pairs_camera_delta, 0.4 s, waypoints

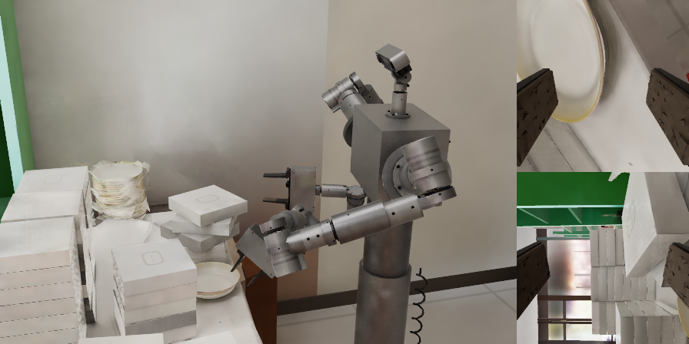R 30 53 1963, -99 -4 11, -1 94 34, 78. L -47 317 1802, -52 70 50, 75 65 -13, 60. Base. Camera 990, 0 -94 -34

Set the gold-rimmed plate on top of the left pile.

R: position x=+0 y=+0 z=+0 | L: position x=-25 y=+29 z=+24 grip=-33 | base forward=+0 left=+0 turn_left=+0.0
